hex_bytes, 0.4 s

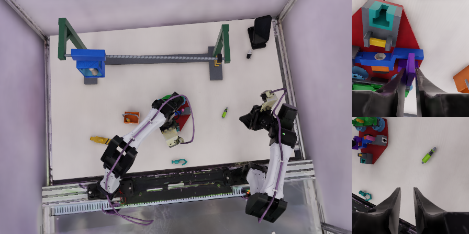R 289 1207 230, -55 61 57, 83 49 27, 20. L -42 1335 245, 5 99 -11, -91 0 -41, 12. Camera 1391, 1 98 19, 100 -1 0

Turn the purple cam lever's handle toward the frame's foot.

800800800800800800C5A7FD7FE7FF7EA814802CC9
